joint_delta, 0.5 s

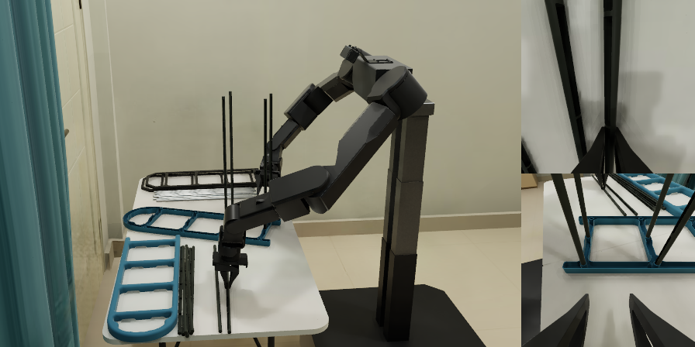R joints -29 57 73 -73 -27 34 -30, 338 -266 86, 30 84 -44, 94 -34 0, 40. L joints 48 -23 -61 40 -10 -59 -21, 502 266 13, 10 -1 -99, -99 3 -10, 9. Camera 560 1785 917, -10 -93 -34, -99 10 0

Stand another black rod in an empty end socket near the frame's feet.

R500500500500500500500499 L495474546568575466417491
